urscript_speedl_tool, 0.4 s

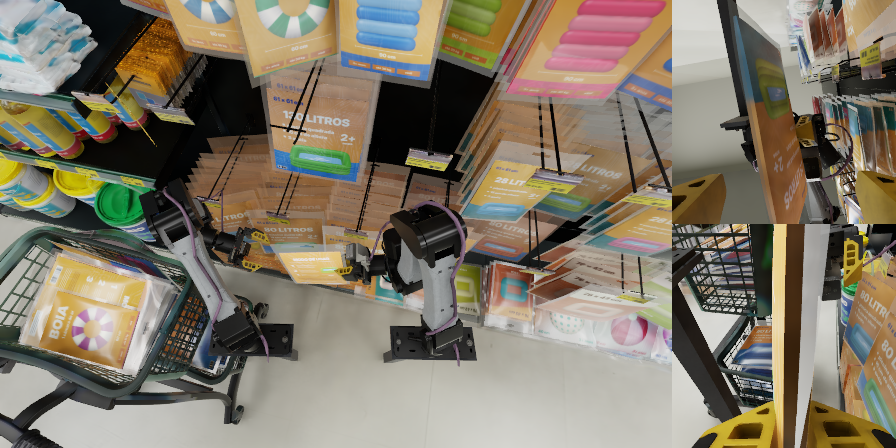R -2 882 272, -97 25 1, 3 5 100, 12. L -227 914 326, 93 30 -20, 25 -13 96, 66. Camera 1736, -1 91 42, 100 1 0

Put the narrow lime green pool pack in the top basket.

speedl(in_tool([0.000, 0.000, 0.000, 0.00, 0.00, 0.00]), a=5) # right
rq_move(254) # right
speedl(in_tool([0.016, -0.002, 0.021, -0.05, -0.12, 0.01]), a=5) # left
rq_move(76) # left
